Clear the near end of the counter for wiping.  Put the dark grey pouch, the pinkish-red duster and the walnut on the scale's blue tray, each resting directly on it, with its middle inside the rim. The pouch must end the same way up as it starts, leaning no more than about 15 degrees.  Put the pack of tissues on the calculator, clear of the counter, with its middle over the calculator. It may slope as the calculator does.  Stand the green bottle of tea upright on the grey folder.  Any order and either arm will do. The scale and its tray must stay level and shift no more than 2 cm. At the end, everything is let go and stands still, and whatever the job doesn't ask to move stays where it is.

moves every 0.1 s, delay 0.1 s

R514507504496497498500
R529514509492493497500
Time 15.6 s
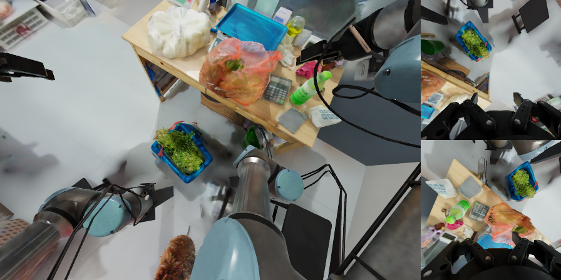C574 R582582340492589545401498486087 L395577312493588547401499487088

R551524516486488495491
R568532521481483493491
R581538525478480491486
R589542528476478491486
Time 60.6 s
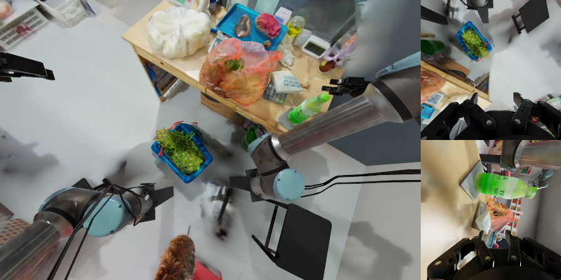C574 R645629360407522529472406482059 L395577312493588547401499487088

hold
hold
hold
hold
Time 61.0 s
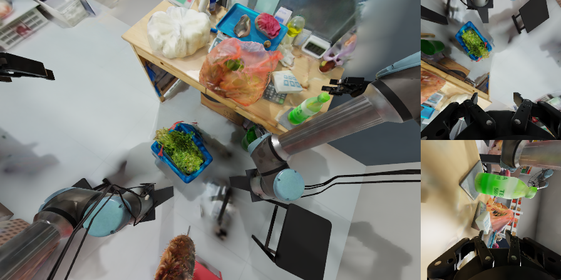C574 R645629360407522529472406482059 L395577312493588547401499487088

done
